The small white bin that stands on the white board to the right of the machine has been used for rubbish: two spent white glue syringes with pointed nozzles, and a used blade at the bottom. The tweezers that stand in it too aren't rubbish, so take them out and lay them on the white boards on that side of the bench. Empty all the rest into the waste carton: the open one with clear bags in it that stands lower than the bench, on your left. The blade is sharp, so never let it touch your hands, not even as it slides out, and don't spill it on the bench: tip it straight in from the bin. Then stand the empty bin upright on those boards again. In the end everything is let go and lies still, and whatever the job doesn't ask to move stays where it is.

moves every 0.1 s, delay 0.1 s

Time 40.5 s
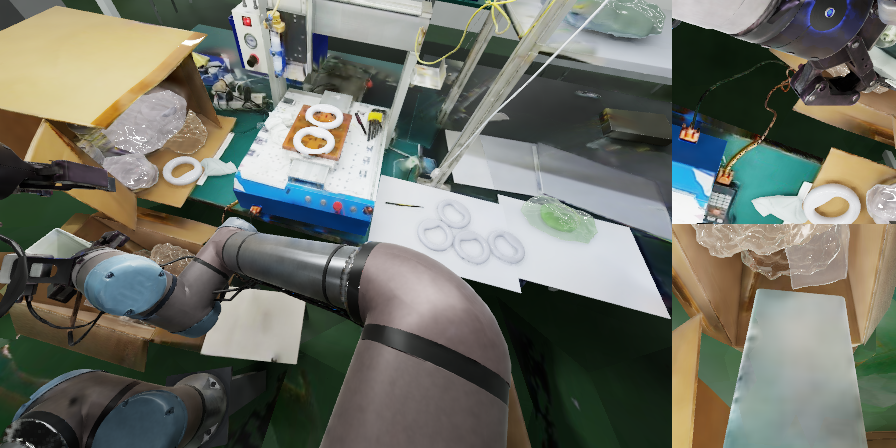C560 R370629297420552531463499407061 L399589314496587549401502488088

R407552528502494508490
R403565528503494509490
R403578527503493509490
R410587524504493510490
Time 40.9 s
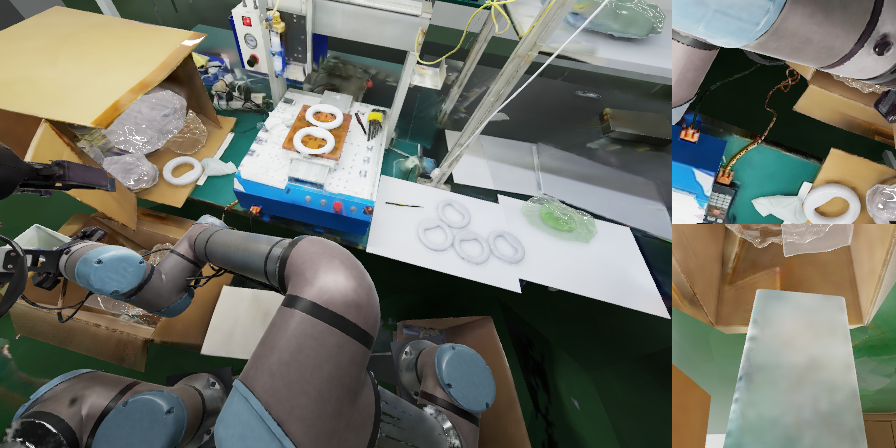C560 R344643305415545527468498405061 L399589314496587549401502488088

R420592519504493510490
R433594514504494509490
R447591509503494508490
R459584505503495507490
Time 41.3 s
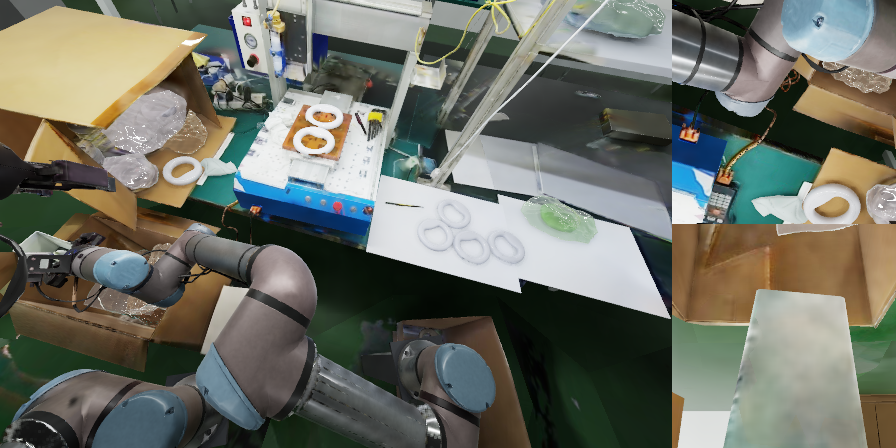C560 R325665310410538524474499404061 L399589314496587549401502488088

R470574502503495507490
R480561500502496505490
R487545499502497504490
R493529499501498503490
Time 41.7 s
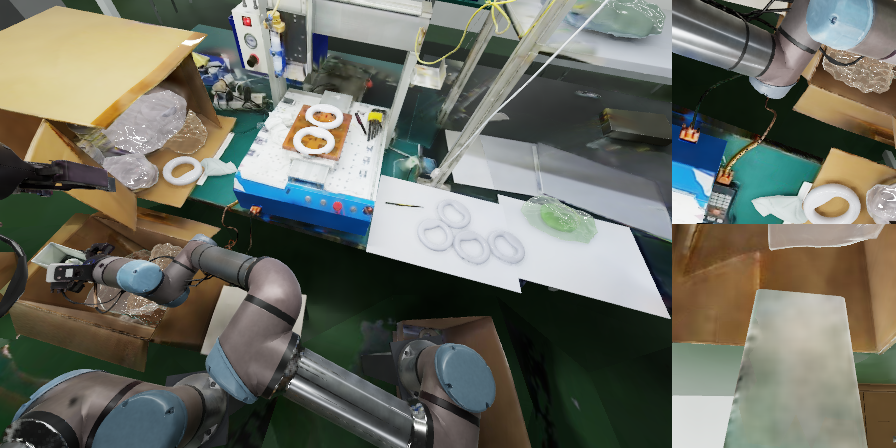C560 R318682311408533521477500403061 L399589314496587549401502488088

R496516499
R498508499
R499503500
hold
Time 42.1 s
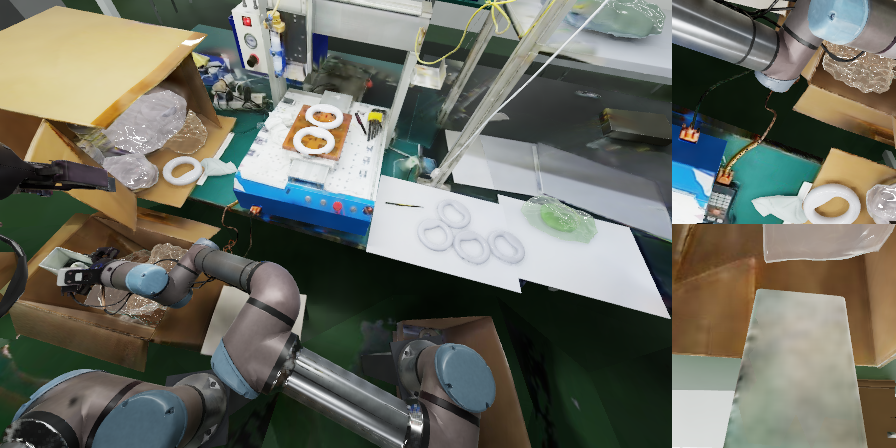C560 R317686311407531521478500402061 L399589314496587549401502488088

hold
hold
hold
hold
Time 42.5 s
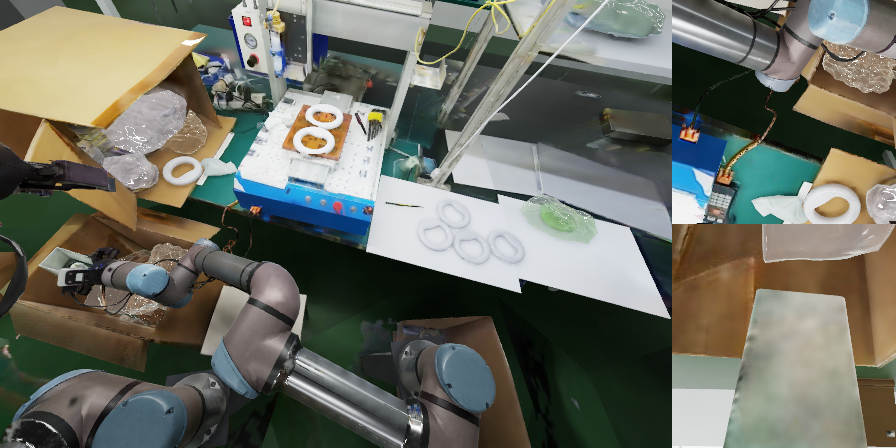C560 R317686310407531520479500402061 L399589314496587549401502488088

hold
hold
R500500500487505502490
R500500500474509505490
R500500500454515510490
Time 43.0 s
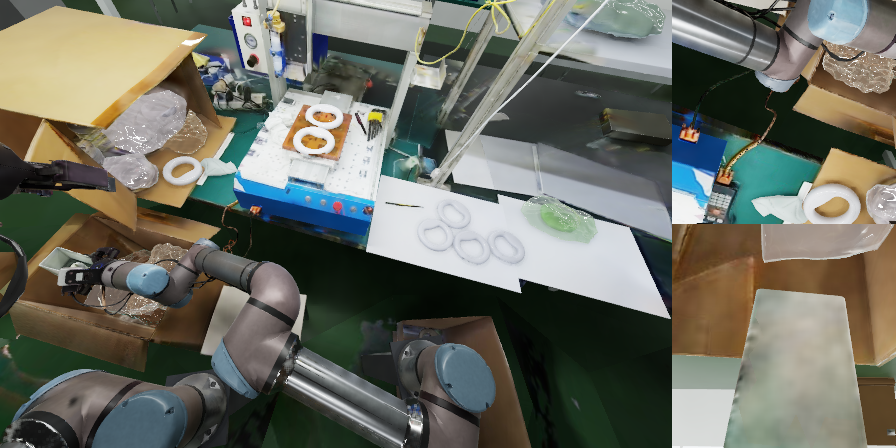C560 R317686311407531521477495403061 L399589314496587549401502488088

R500500499439520513490
R500500499426524516490
R500500499418527518490
R500500500413529519490
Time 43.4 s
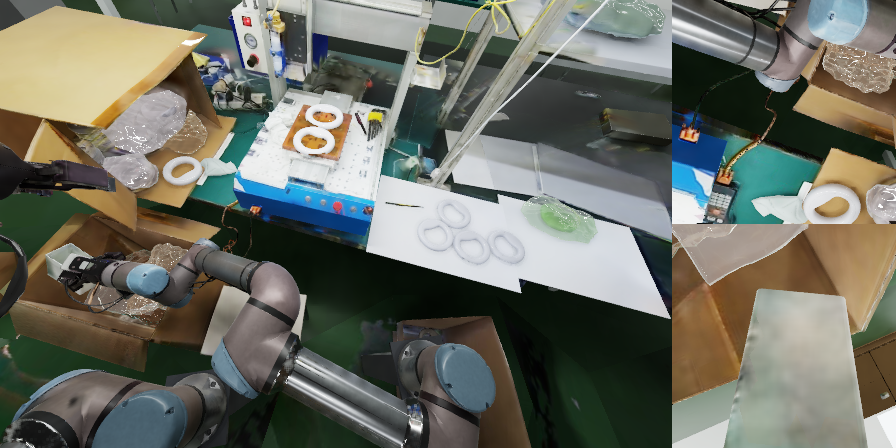C560 R317686310407531520465446424061 L399589314496587549401502488088

R500500500410530519490
R500500500408531520490
R500500500405532520490
R500500500405531520490
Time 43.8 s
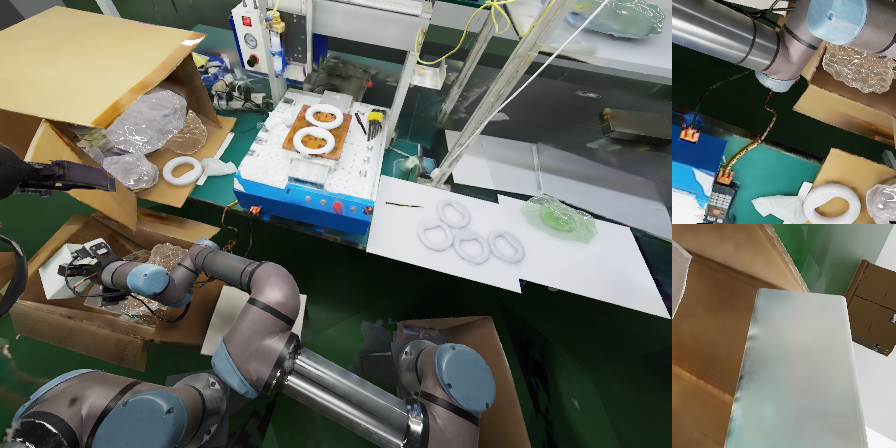C560 R317686311407531521465408482061 L399589314496587549401502488088

R500500500406531520490
R500500499408530520490
R500500500411530519490
R500500500417528518490
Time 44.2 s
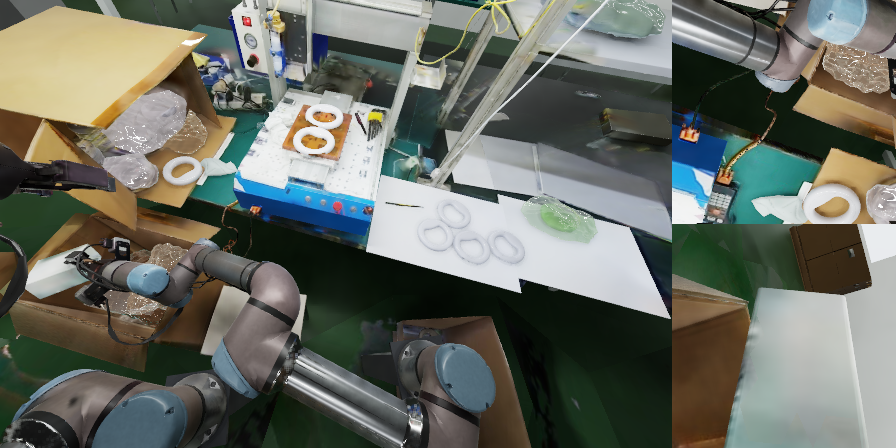C560 R317686311407531520482414548061 L399589314496587549401502488088

R500500500422526517490
R500500500430523515490
R500500499439521514490
R502499499452516513490
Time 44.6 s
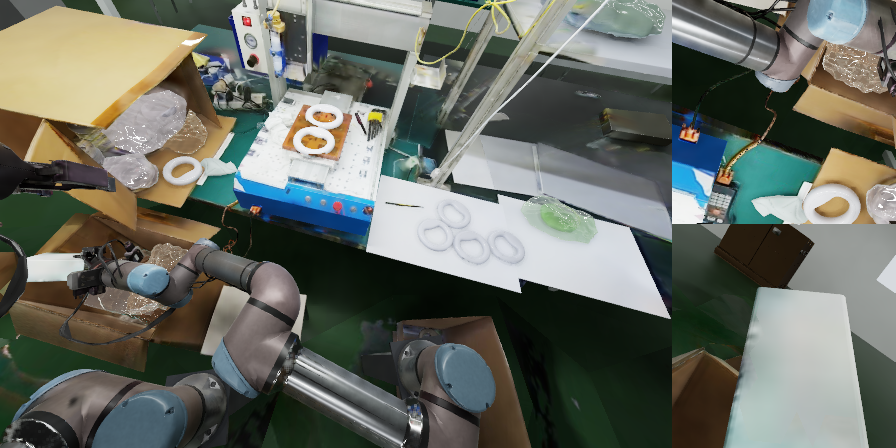C560 R317686311407531520506459591061 L399589314496587549401502488088

R503498499463512513490
R506496498473508515490
R509495497481506516490
R511494497488503517490
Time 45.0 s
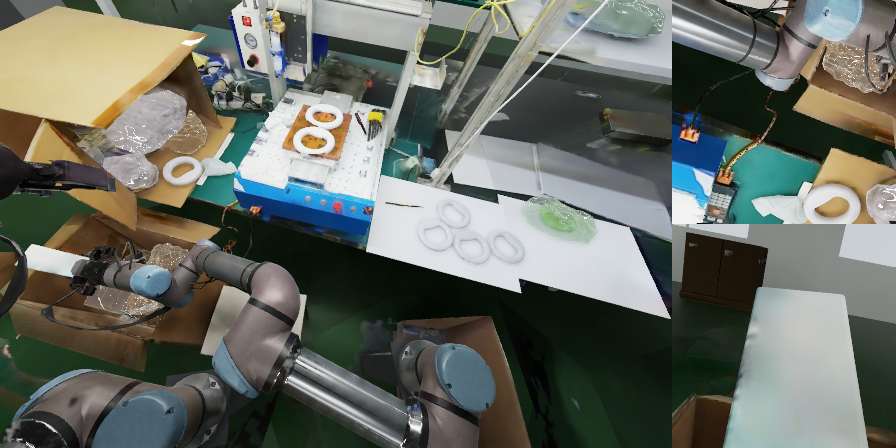C560 R318685310406526521519489598061 L399589314496587549401502488088

R513493497493502518490
R514490497497501517490
R515487496499501517490
R515484497501500515490
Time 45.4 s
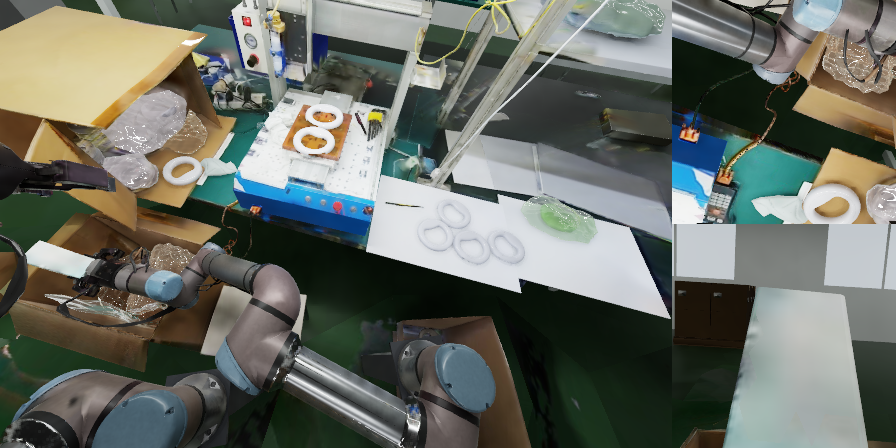C560 R320683310404515521521496598061 L399589314496587549401502488088

R515483496502500514490
R515482497502500512490
R515482496502500511490
R514484497502500510490
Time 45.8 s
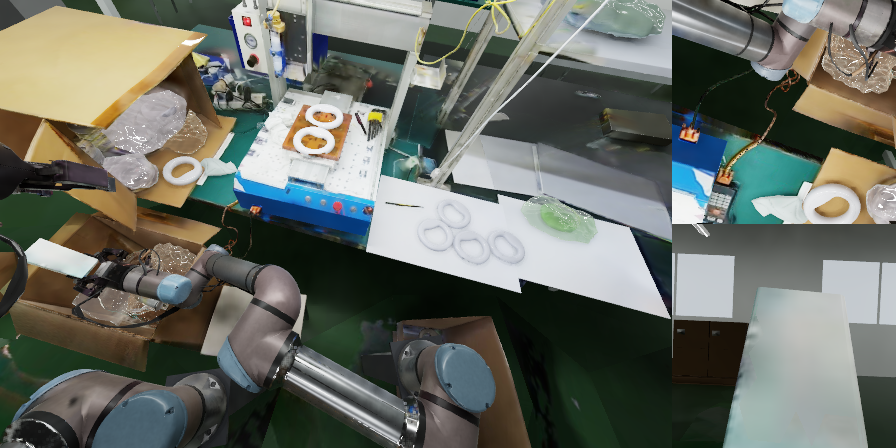C560 R324679309402503522522498598061 L399589314496587549401502488088

R514483497502500510490
R513481497502500510490
R514481497502500510490
R513483497502500510490
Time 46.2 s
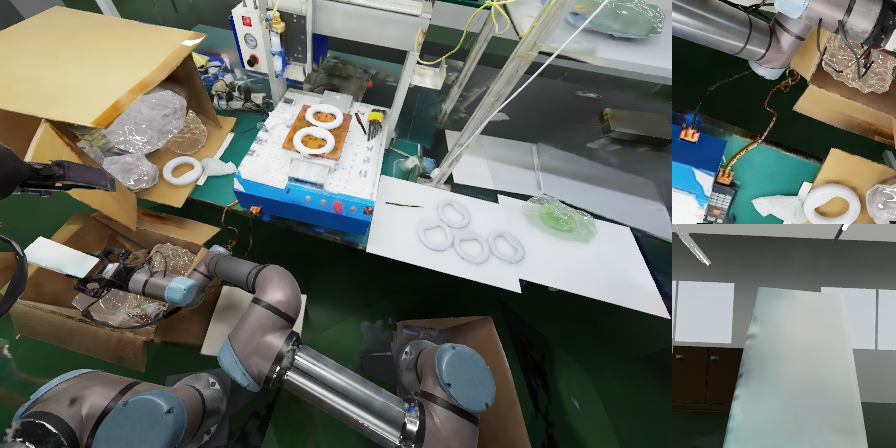C560 R328674308403493522522498598061 L399589314496587549401502488088

R513484497502500509490
R509489498503500506490
R506493498503500504490
R503498499507501501490
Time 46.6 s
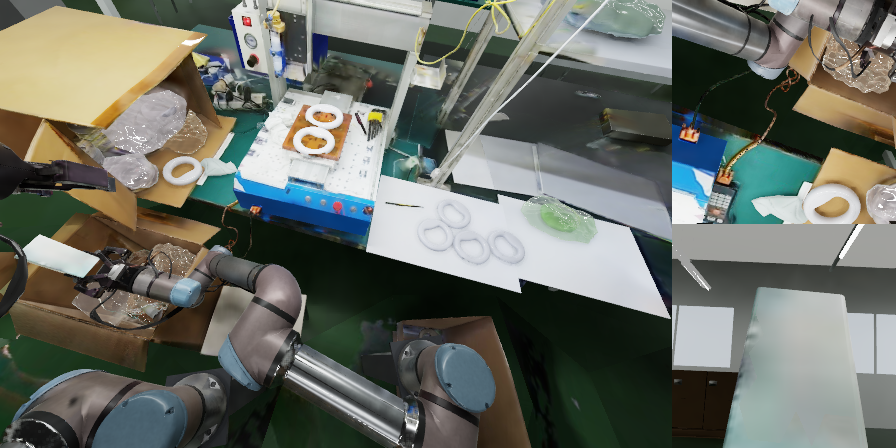C560 R330670308403486522522497597061 L399589314496587549401502488088

R502500499511502499490
R501501499523504495490
R500500500534506493490
R500501500553509488490
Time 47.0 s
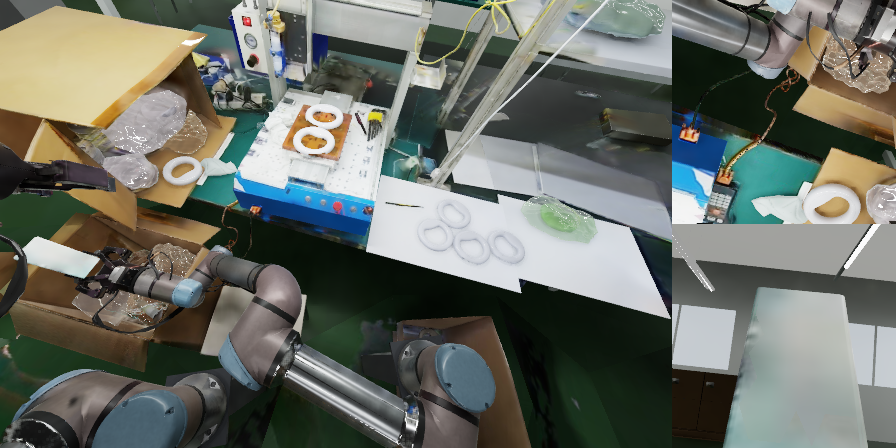C560 R331670308404485522523488596061 L399589314496587549401502488088

R500501500568511485490
R500501499580513482490
R500501499588514481490
R500501500592515480490
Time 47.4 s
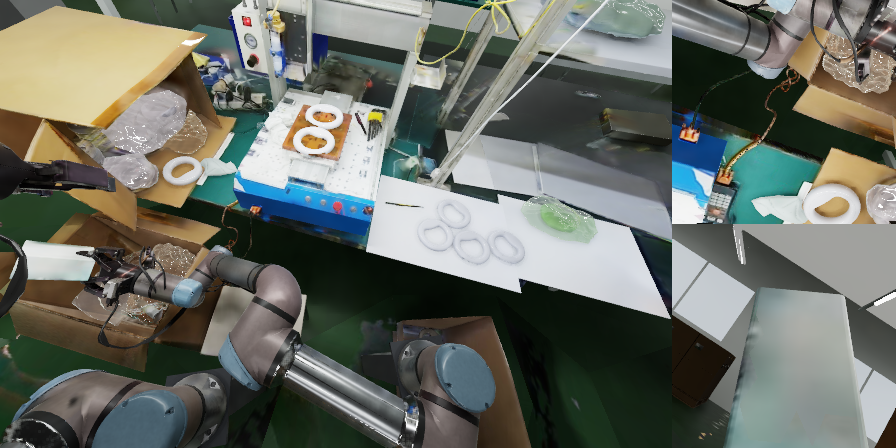C560 R331670308404485522527441576061 L399589314496587549401502488088

R500500500595515479490
R500500500598516478490
R500500500601516478490
R500500500601516478490
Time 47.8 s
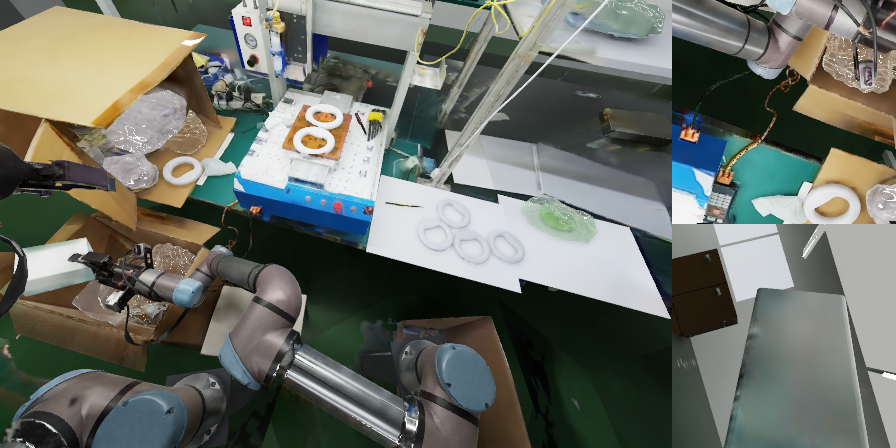C560 R331670308404484522520404518061 L399589314496587549401502488088

R499499500600516478490
R499497500592515480490
R499497500583514482490
R499497500564511486490
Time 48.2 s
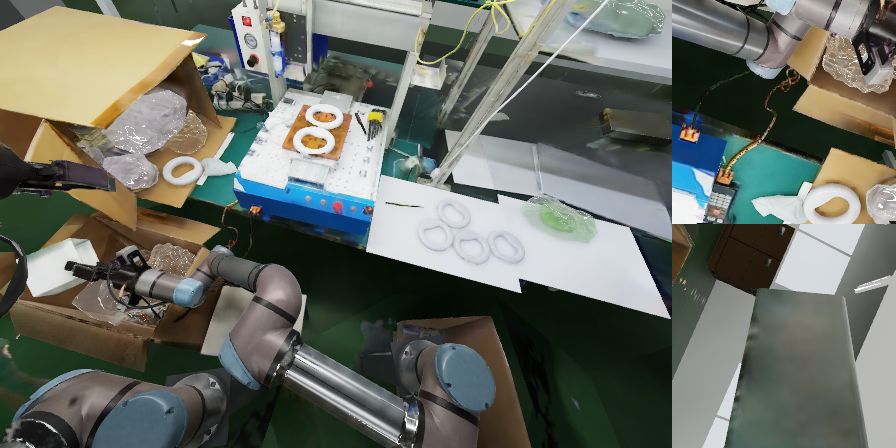C560 R331671308404485521501417445061 L399589314496587549401502488088

R499497500544507490490
R499497499526504494490
R499498499513502497490
R500498499506501499490
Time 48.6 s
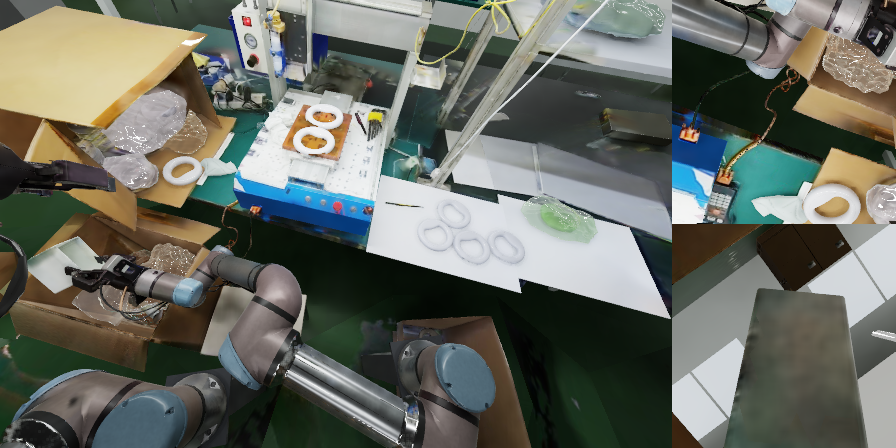C560 R331670308404485522491442419061 L399589314496587549401502488088

R500498499503500500490
R500498499
R500498499
R499498499
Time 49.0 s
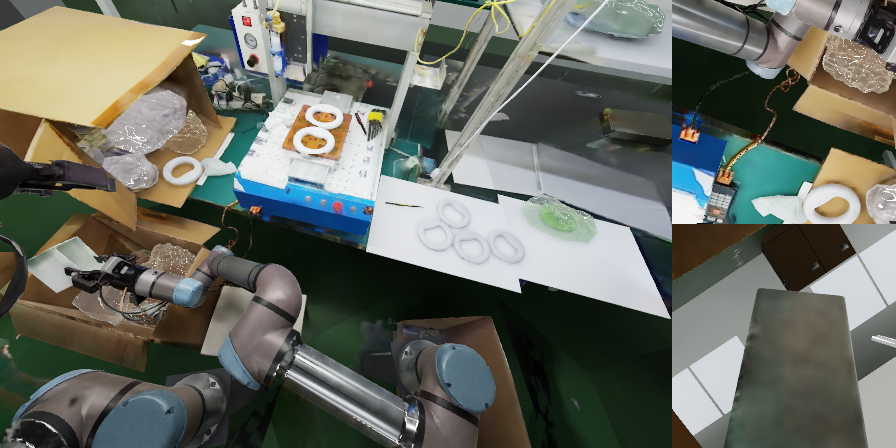C560 R331670308404484521491444418061 L399589314496587549401502488088

hold
hold
hold
hold
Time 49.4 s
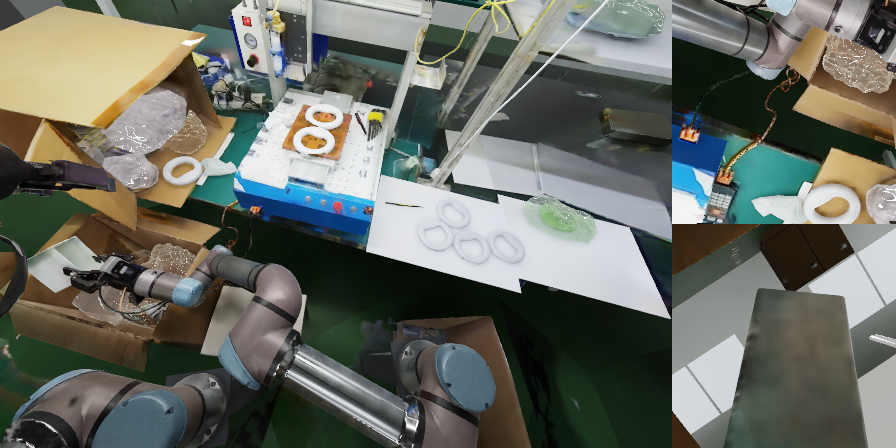C560 R331669308404484521491444418061 L399589314496587549401502488088

hold
R500499500500501499490
R498492503501502497490
R497481507501505494490
R497466511503508490490
R499452514504511486490
R505443515505513482490
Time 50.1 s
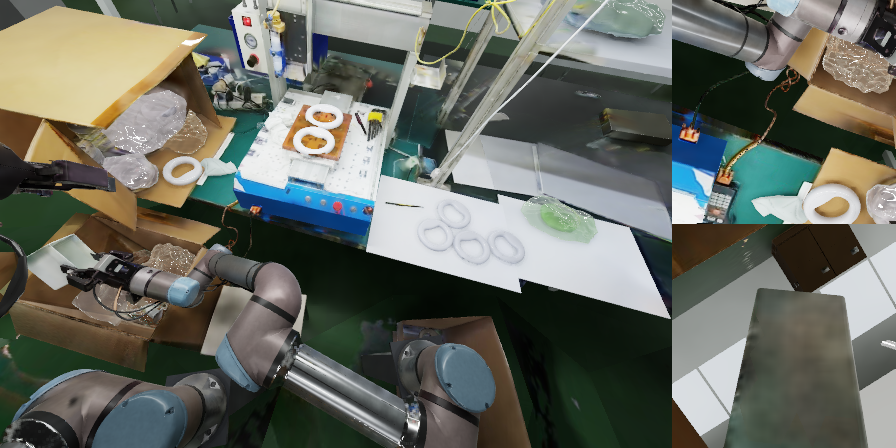C560 R330666310404490526484446417061 L399589314496587549401502488088

R514434515507515478490
R527429512508516474490
R543427508510517470490
R561428502512517466490
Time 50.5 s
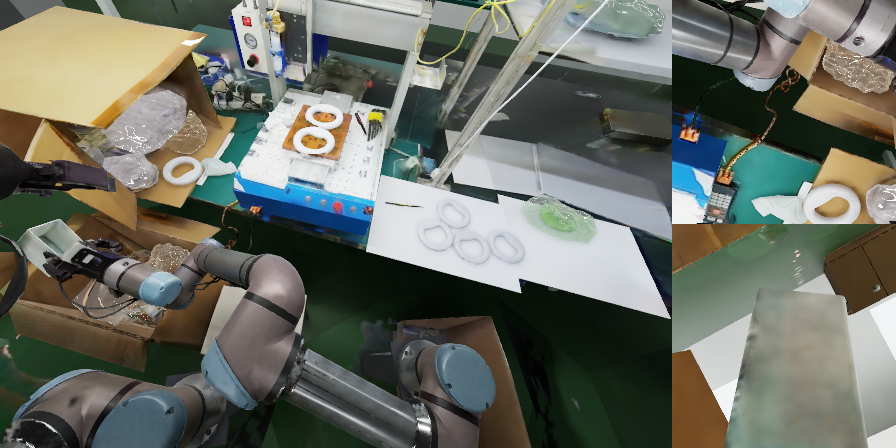C560 R333651314407506537464456418060 L399589314496587549401502488088

R581432496513516463490
R600437490514515460490
R617445484515513459490
R596460486512509468490
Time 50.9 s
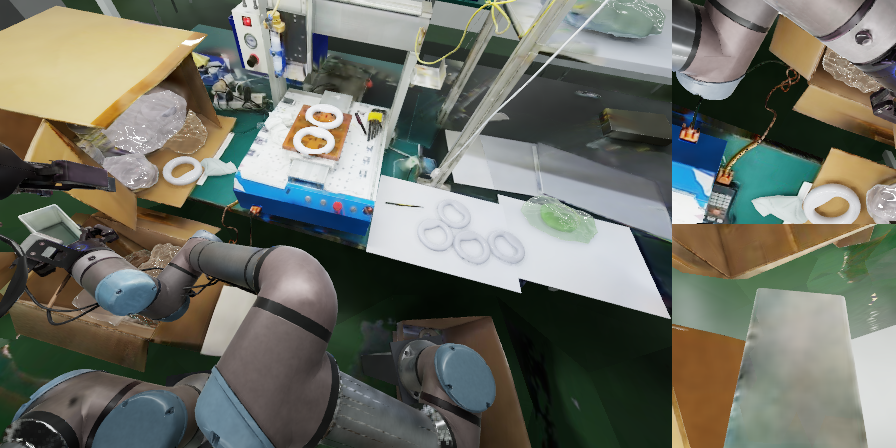C560 R349636313417526550445475420060 L399589314496587549401502488088

R605467482512508468490
R612473480512507468490
R624477477512506466490
R600483481510504474490
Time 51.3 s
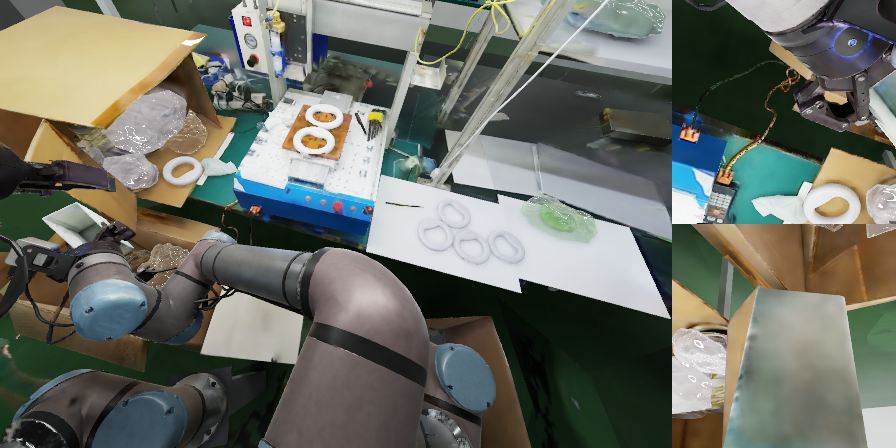C560 R377627309433544560435504424060 L399589314496587549401502488088

R602488480510503474490
R599492481509503475490
R596494481509502476490
R587496483508502479490
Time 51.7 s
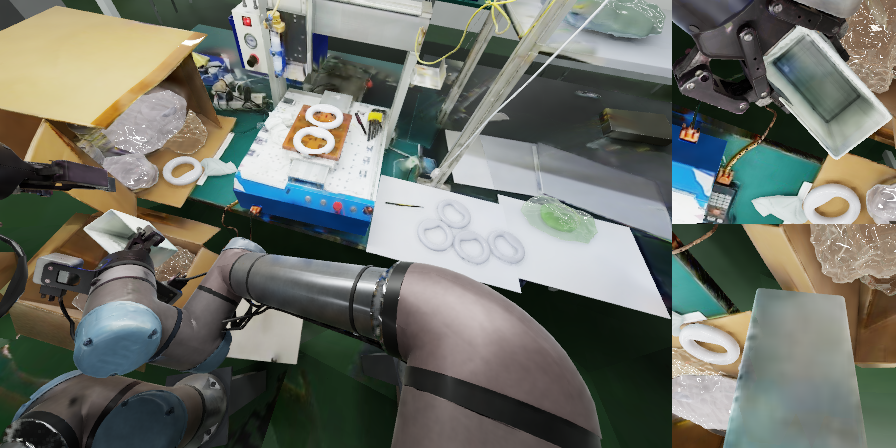C560 R402624304446553565436524427060 L399589314496587549401502488088

R568498487506501484490
R546499491504501489490
R528499494502500494490
R515499497501500497490
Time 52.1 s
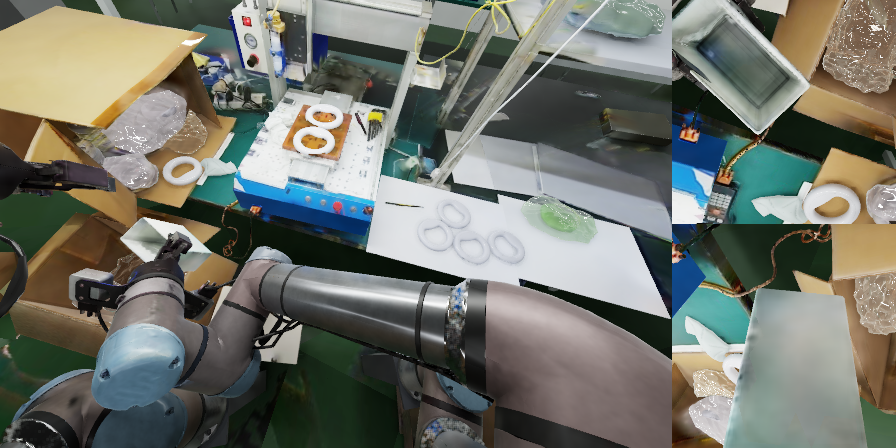C560 R417624301453556568439536429060 L399589314496587549401502488088

R508498498
R504498499
R503498499
R502499499
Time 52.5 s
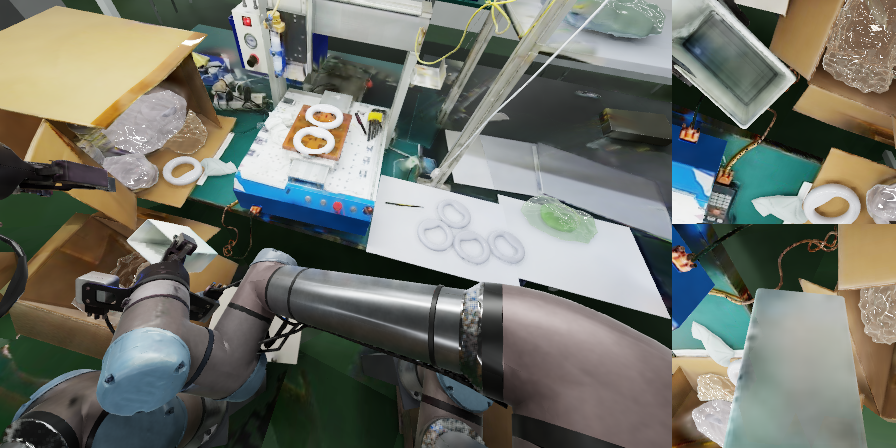C560 R419624301454556569440537429060 L399589314496587549401502488088

R502499500
hold
hold
R501499500
R501498500
R501498500
R501498500
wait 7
R503499504500501500490
R513496517499504500490
R530492536498508501490
R551487558496512501490
R575483579494517502490
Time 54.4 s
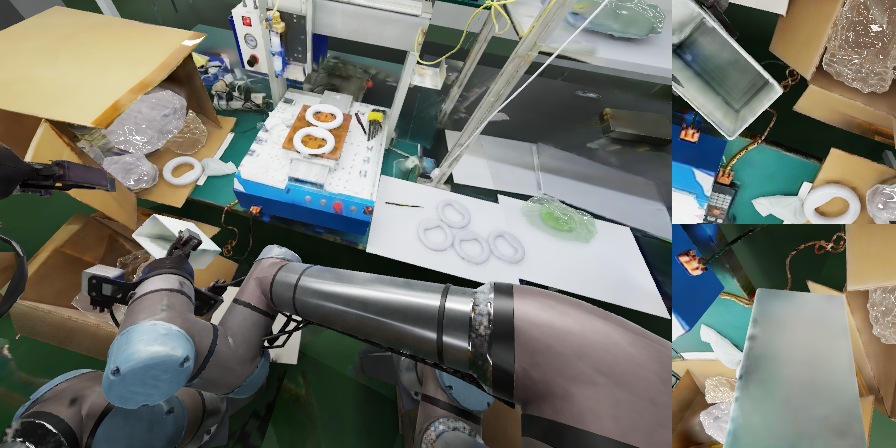C560 R423622306456557570437536431060 L399589314496587549401502488088

R599480594493522503490
R583484576494518503490
R602483579494522504490
R620483579493525505490
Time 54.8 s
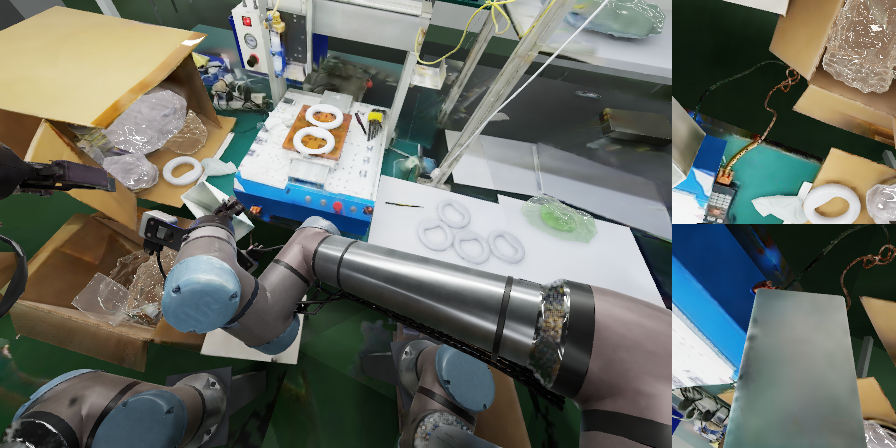C560 R444618326467559573426531441060 L399589314496587549401502488088

R600487562495520504490
R621487562494524505490
R637489557493527507490
R612492543495522506490
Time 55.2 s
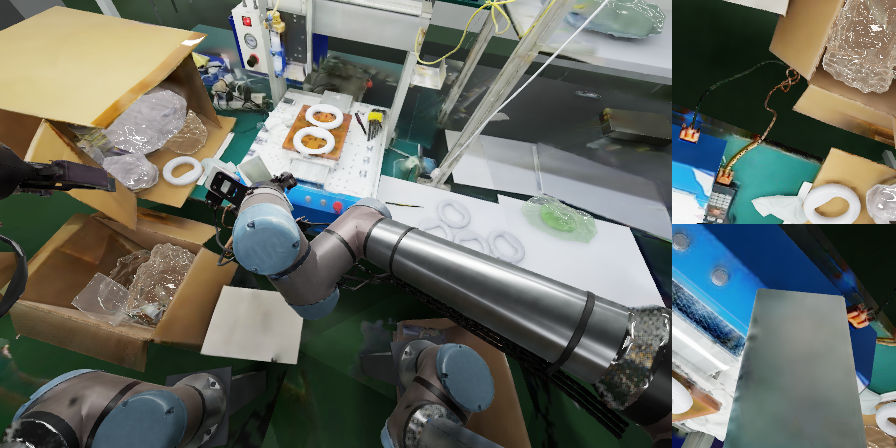C560 R468614341477562575416526453060 L399589314496587549401502488088

R629494537494526507490
R640497527494529508490
R612499518495524507490
R623502510495527508490
